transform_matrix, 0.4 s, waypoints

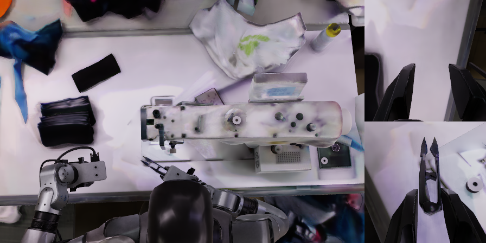R 133 58 47, 37 71 -60, 86 -51 -7, 22. L 129 269 98, 2 -26 -97, -99 -13 1, 36. Camera 125 8 1104, 15 0 -99, 0 -100 0
right matrix: 0.353 0.857 0.375 0.133 0.486 -0.510 0.709 0.058 0.799 -0.068 -0.597 0.047; gripper: 0.022
left matrix: 0.130 -0.991 0.022 0.129 -0.957 -0.131 -0.259 0.269 0.259 0.013 -0.966 0.098; gripper: 0.036

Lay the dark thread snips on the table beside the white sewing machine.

right matrix: 0.186 0.952 0.245 0.122 0.545 -0.307 0.780 0.150 0.818 -0.012 -0.576 0.038; gripper: 0.009
left matrix: 0.130 -0.991 0.023 0.129 -0.957 -0.132 -0.259 0.269 0.260 0.012 -0.965 0.099
